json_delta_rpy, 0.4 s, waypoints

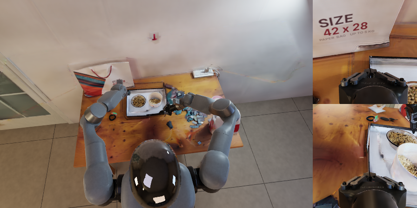R 550 -63 23, 7 75 -66, 99 0 10, 3. L 767 176 22, 48 -7 -87, -4 -100 6, 3. Camera -86 -8 1303, 49 -3 -87, -11 -99 -3

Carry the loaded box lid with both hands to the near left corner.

{"right": {"position": {"x": -5.0, "y": 0.6, "z": 30.0}, "rotation": {"roll": 0.1, "pitch": 0.5, "yaw": -0.4}, "grip": 0.00}, "left": {"position": {"x": 0.0, "y": 0.0, "z": 30.0}, "rotation": {"roll": 0.4, "pitch": 0.2, "yaw": 0.2}, "grip": 0.00}}
